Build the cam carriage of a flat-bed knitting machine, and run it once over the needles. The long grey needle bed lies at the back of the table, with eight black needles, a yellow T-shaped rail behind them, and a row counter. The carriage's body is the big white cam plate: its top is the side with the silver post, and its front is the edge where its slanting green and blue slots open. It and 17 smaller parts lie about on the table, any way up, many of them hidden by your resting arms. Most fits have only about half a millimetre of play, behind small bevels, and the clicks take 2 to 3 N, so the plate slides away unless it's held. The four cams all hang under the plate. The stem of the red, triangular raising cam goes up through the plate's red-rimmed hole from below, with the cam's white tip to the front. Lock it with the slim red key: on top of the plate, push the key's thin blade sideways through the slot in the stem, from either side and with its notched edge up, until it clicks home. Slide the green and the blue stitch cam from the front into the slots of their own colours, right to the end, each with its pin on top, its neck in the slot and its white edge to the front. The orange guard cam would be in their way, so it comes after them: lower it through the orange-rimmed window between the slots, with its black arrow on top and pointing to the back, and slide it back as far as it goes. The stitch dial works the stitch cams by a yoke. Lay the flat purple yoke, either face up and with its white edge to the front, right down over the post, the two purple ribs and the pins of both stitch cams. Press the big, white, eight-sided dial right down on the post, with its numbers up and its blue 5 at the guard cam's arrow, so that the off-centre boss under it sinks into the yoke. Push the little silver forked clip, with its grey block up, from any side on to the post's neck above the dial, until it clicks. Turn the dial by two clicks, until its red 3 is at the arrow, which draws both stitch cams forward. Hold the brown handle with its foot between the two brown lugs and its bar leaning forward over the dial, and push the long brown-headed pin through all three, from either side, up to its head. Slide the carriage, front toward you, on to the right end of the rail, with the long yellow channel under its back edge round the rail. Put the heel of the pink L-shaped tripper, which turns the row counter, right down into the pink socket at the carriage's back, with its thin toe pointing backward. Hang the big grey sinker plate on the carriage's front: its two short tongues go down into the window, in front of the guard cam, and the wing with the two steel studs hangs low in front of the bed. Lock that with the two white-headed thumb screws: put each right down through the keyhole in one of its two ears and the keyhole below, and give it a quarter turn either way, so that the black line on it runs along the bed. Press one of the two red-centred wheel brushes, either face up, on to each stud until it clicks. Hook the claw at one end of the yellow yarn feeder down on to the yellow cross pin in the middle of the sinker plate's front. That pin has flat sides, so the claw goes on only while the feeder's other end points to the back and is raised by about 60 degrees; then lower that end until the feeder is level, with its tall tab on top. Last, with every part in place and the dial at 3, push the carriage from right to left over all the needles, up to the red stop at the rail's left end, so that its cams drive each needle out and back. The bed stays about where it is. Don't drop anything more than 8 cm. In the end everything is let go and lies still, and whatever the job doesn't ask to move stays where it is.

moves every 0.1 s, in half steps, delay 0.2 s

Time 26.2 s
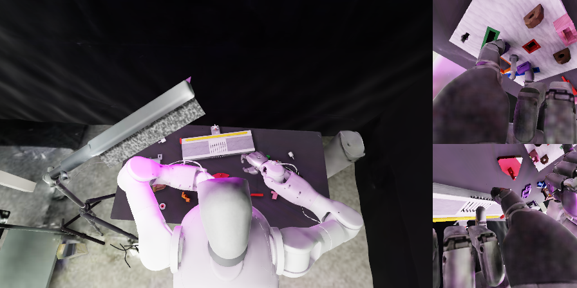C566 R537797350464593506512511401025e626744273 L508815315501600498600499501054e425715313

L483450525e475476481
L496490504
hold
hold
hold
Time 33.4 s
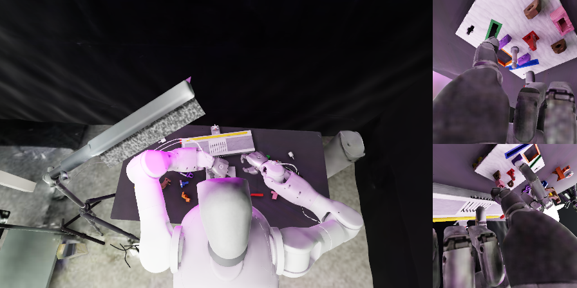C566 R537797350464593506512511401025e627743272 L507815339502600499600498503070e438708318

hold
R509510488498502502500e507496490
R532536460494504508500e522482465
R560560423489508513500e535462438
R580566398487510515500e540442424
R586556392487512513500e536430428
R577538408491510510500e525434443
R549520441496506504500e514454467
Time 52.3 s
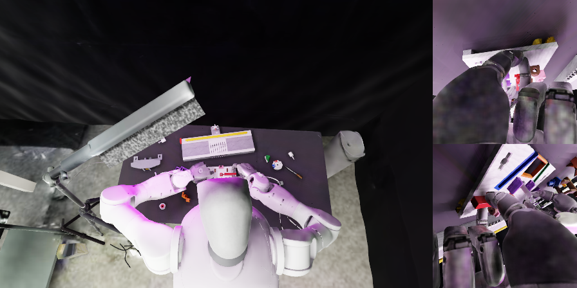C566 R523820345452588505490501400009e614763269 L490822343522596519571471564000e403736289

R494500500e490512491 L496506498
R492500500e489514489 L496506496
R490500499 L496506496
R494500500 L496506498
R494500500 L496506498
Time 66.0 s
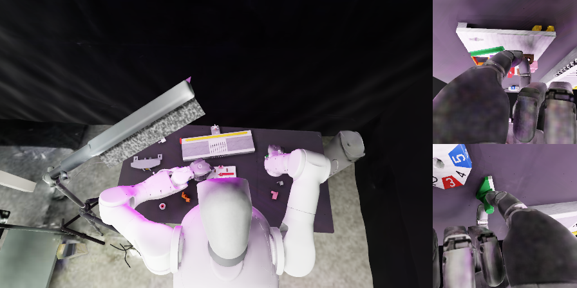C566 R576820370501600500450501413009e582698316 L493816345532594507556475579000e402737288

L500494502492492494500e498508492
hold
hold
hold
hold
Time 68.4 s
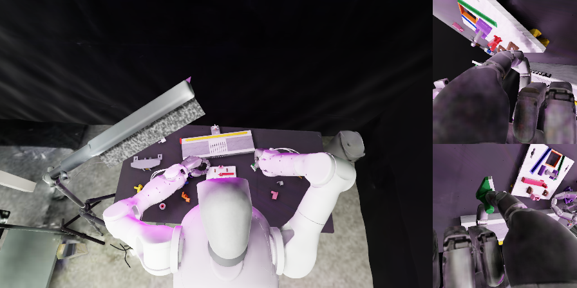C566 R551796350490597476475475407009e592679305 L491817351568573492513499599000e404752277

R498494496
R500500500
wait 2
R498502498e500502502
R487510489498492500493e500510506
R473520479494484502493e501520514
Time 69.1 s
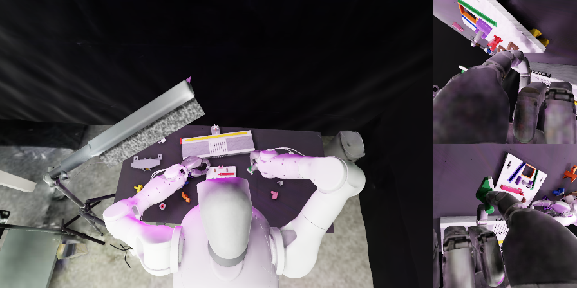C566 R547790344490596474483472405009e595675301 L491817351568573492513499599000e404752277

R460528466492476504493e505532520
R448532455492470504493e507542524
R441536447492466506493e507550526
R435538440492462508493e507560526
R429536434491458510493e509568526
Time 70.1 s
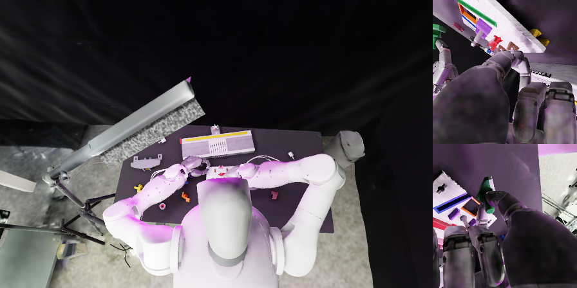C566 R518805319499592462544466417009e597703311 L491817351568573492513499599000e404752277

R444514459509470517493e512594493
R450510469511474515493e511594485
R457510482515480513493e511592477
R466512492517484511493e512586471
R476512501518490509493e512580465
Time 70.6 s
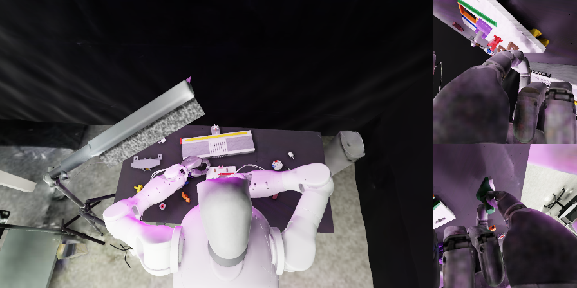C566 R502809308496595470570482431009e600727309 L491817351568573492513499599000e404752277

R485514509518496507493e512574459
R495516516518500503493e512568457
R505518520516504499493e510560454
R513520523514506499494e510552454
R519520523514506497494e510544456
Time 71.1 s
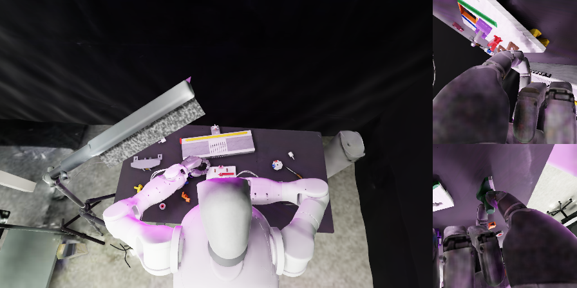C566 R498812310492599487575498434009e603747300 L491817351568573492513499599000e404752277

R521520521512506495494e508536460
R521518519510506495494e506530466
R521514515508506494494e505522472
R517512511506506494494e505516480
R510508507504504496494e503508488
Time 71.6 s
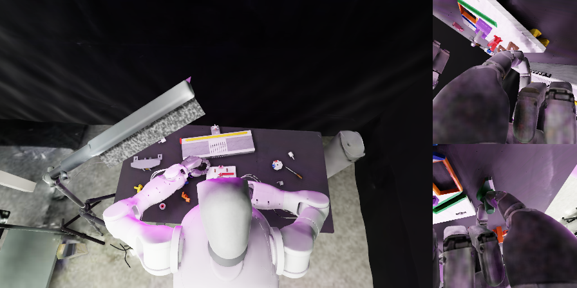C566 R502817316495600500572504430009e605758290 L491817351568573492513499599000e404752277

R504502502e500504496
hold
hold
hold
hold
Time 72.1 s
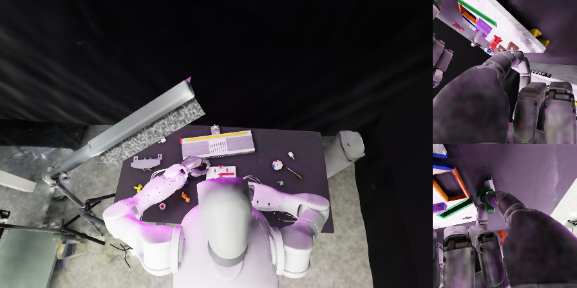C566 R504818317497600502570504429009e606760287 L491817351568573492513499599000e404752277

L500502500
L500506500
L500508500
L500508500
L500508500
L502508500
L502506500
L500506500
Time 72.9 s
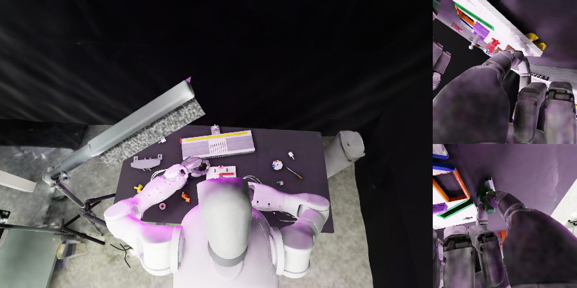C566 R504818317497600502570504429009e606760287 L491819352568573492513499599000e405753277

L500508500
L500506500
L500504500
L500506500
L500504500
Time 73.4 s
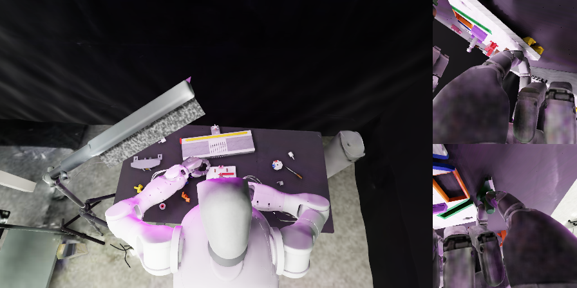C566 R504818317497600502570504429009e606760287 L491820352568573492513499599000e405753277

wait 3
L500504498
L500506500
L500506500
L498504498
L498504498
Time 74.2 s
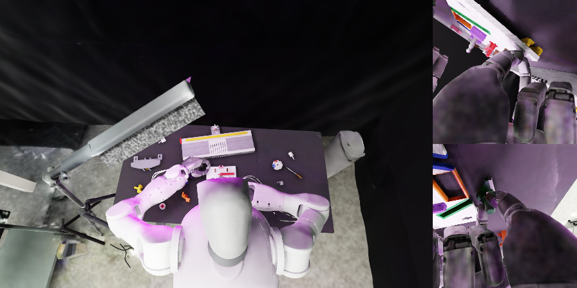C566 R504818317497600502570504429009e606760287 L492820352568573492513498599000e406754277

L498504498
L498504498
L498506498
L498504498
L498504498
L498504498
L498504498
L498506498
L498506498
L498504498
R500504506498504500494 L498504498
R499508510498506498494 L498504498
R500508508498506498494 L498504498
R498504508 L498504498
R495502510e495492516 L498506498
R496500508e495490516 L498506498
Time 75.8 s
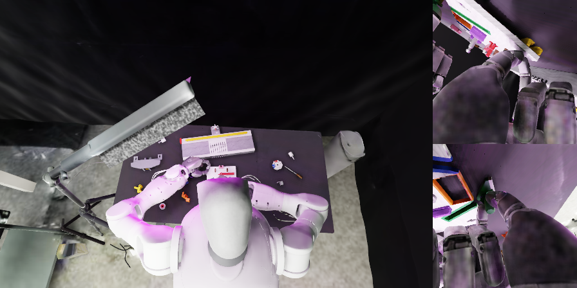C566 R504820319498600502567502426009e605760288 L492820352568573493513498599000e406754278

R496498508 L498504498
R496500508 L498504498
R496500508 L498504498
R496500506 L498504498
R496500504 L498504498
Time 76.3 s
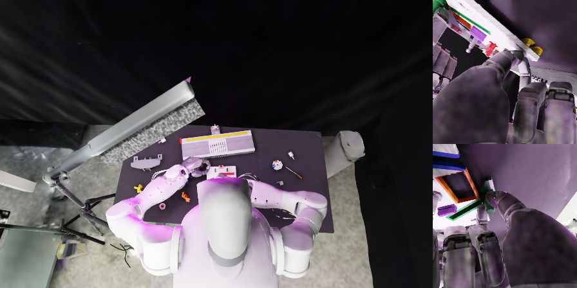C566 R503820322498600501567502426009e604759290 L492820352568573493513498599000e406754278

R498498506 L498506498
R498498508 L498506498
R497500510 L498504498
R498500506e497492512 L498504498
R498500508e497492512 L498504498
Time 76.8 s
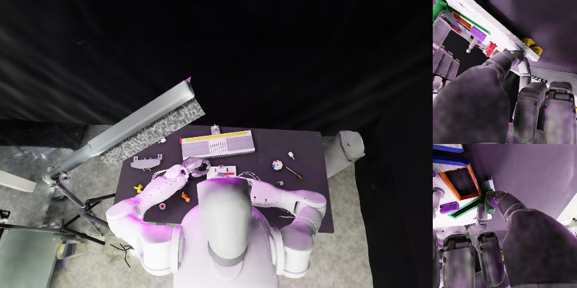C566 R503820323498600501567502426009e603759291 L492820352568573493513498599000e406754278

R497500510 L498504496
R497500510 L498506496
R497500510 L498506496
R498500506 L498504496
R500500504 L500504496
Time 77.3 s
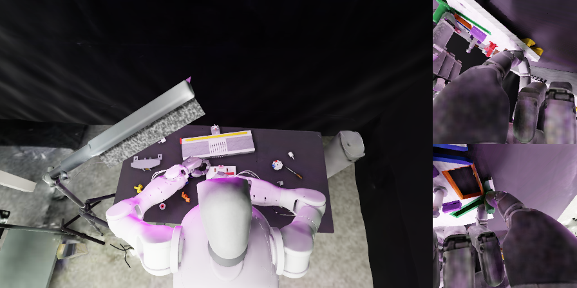C566 R502820324498600501568502426009e602758292 L491820352568573493513498599000e406754278

L500506496
L500506496
L500504496
L498504496
L498504496
L500504496
L500506496
L500506496
L500504496
L498504496
L498504496
L500504496
R498500500500502500514 L500506496
R500500500500502500514 L500506496
R500500500500500500510 L498504496
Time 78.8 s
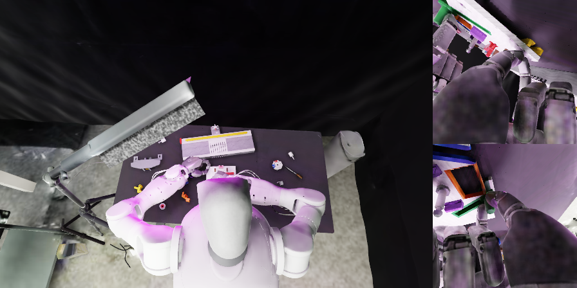C566 R502820325498600501567502426009e602758292 L491820352568573493513498599000e406754277

L498504496
L500504496
L500504496
L498506496
R498500500502496500500 L498506496
R496498498504490502500 L500504496
R496498498504486504500 L500504496
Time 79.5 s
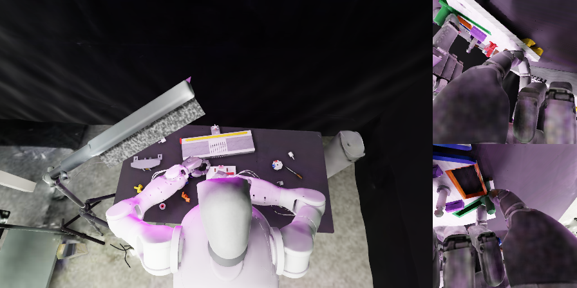C566 R502820325498600502567502426018e602758292 L491820352568573493513498599000e406754277

R498500498502486504500 L498504496
R498500498502486504500 L498504496
R496498498504486504500e505478516 L500506496
R496498500504486504500e503476518 L500506496
R498498500504486504500 L498504498
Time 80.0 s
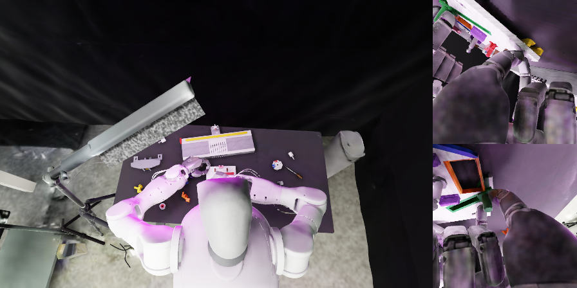C566 R501819324494600504575507435018e603756294 L491820352568573493513498599000e406754277

R498500498504488504500 L498504498
R498500498504488504500 L500504496
R496498498504486504500e501478516 L500504496
R496498498504486502500e499474520 L498504498
R496498500504486502505 L498504498
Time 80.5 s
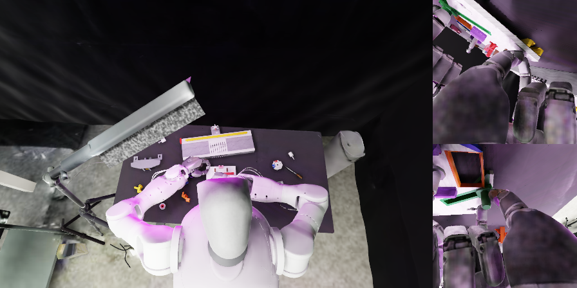C566 R500819324489599506582512444018e604752296 L491820352568573493513498599000e406754277

R498498498504486504505 L500504496
R496500506502490504500 L500504496
R493500516e489482519 L498504498
R491498520e485480523 L498504498
R493498522 L500504496
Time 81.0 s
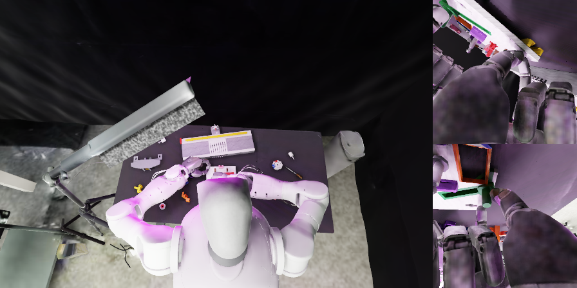C566 R499819324486599506587516453022e603749299 L491820352568573493513498599000e406754277

R495500520 L500504496
R495498522 L500504494
R495498524 L500504494
R495498524e489486515 L500504496
R497498520e491484516 L500504496
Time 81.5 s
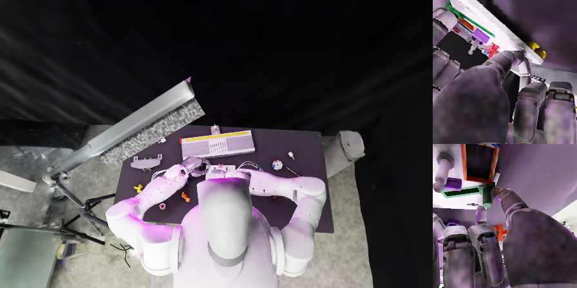C566 R497819327486599505587515454023e600746303 L491820353568573493512498599000e406754277

R497498520 L502504494
R497498520 L502504494
R497498518 L502504494
R497498518 L502504494
R497498518 L502504494
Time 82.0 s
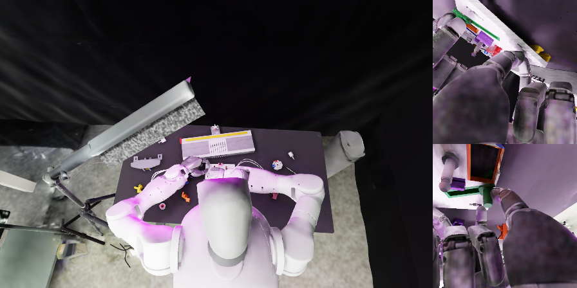C566 R496819330486599505588515454023e598745305 L491820353568573494512498599000e406754278

R497498510 L502504494
R498500506 L500504494
R498500506 L500504494
R498498506 L500504496
R498498506e493490510 L500504496
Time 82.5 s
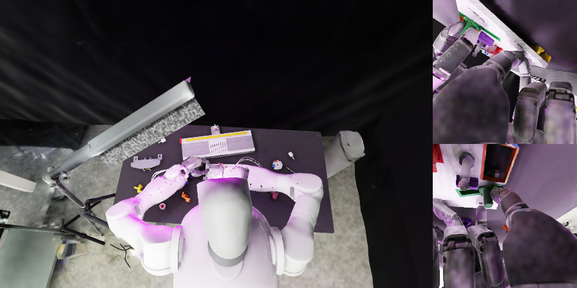C566 R495819334486599507587516453023e597745306 L491820353568573493512498599000e406754278

R498500506e493490510 L500504496
R498500506 L500504496
R498500506 L500504496
R498500506 L500504496
R498500506 L500504496
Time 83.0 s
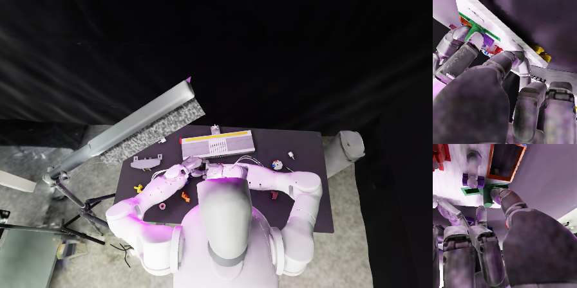C566 R495819335486599507587516453023e596743307 L491820352568573493512498599000e406754278

R498500506 L500504496
L500504496
L500504496
L500504496
L500504496
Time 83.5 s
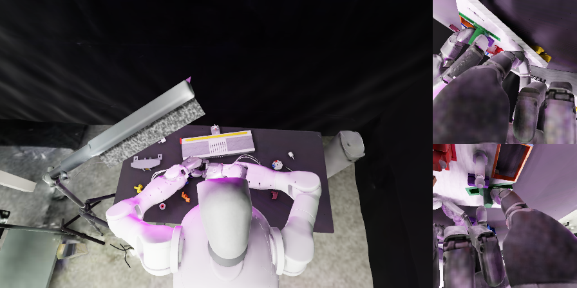C566 R494819337486599507587516453023e595743307 L491820352568573493512498599000e406754277

L500504496
L500504496
L500504496
L500504496
L500504496
L500504496
L500504496
L500504496
L500504496
L500492496
L500480496
L500472500
L500480504
L498492504
L498496504
L500496504
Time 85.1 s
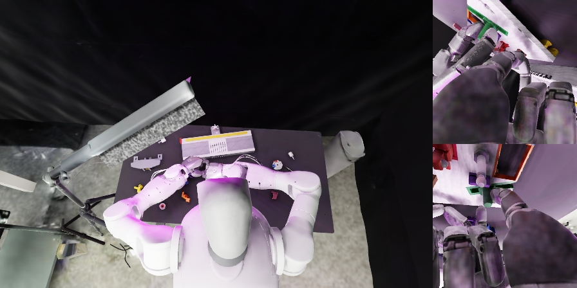C566 R494819336485599507587516454023e595743307 L491817351568573492513499599000e404752277

L500496502
hold
L499486510e500496504
L497466524502506500500e497488512
L495460526500508500500e497486514
L497478514e500494506
L500496502
hold
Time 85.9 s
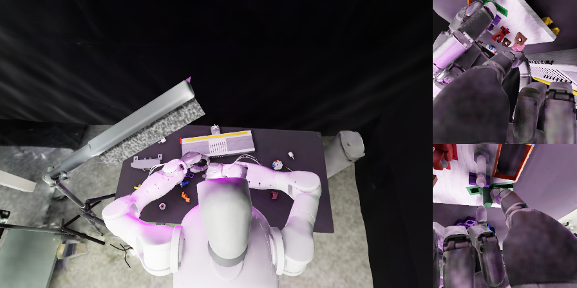C566 R494819336485599507587516454023e595743307 L491811355567573490516499599000e404750279

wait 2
L500512502e506506502
L500538504e516516507
L502542504e518516509
L502520500e510508505
hold
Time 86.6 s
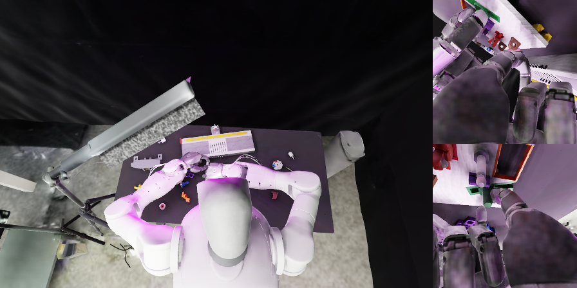C566 R494819336485599507587516454023e595743307 L490816356567573490516499599000e405752280

hold
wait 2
L500504500
L500506500
L500508500
L500508500
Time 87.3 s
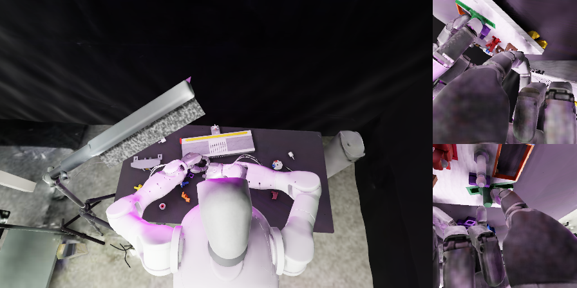C566 R494819336485599507587516454023e595743307 L490818356567573490516499599000e406753280

L502508500
L502508500
L500506498
L500506498
L500508500
